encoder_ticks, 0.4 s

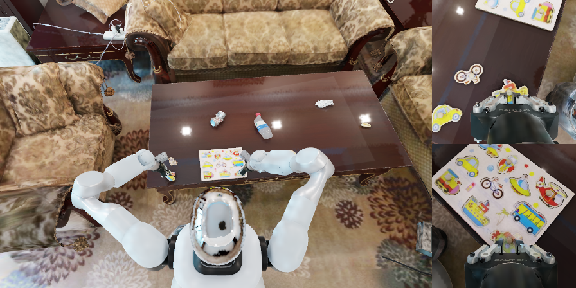R joints 35 62 -111 81 99 -21 -3, 519 -132 522, 20 24 -95, 76 -65 0, 23. L joints -26 -35 92 -79 -55 24 30, 491 296 538, 14 -26 -96, -89 -45 0, 11. Camera -92 -2 1929, 50 2 -87, 2 -100 -1
2442,2749,786,2970,3170,1806,2011,23,1748,1647,3097,1144,1428,2317,2394,11

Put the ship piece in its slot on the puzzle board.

2487,2717,774,3000,3159,1793,1988,30,1805,1590,2978,1024,1170,2504,2083,0
